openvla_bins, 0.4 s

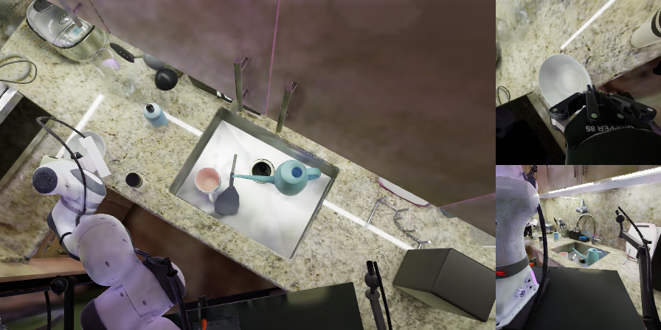R -541 14 1307, -6 -8 100, 42 90 9, 5. Camera 1372, 0 -23 -97

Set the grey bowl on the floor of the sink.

185 112 88 128 136 162 0
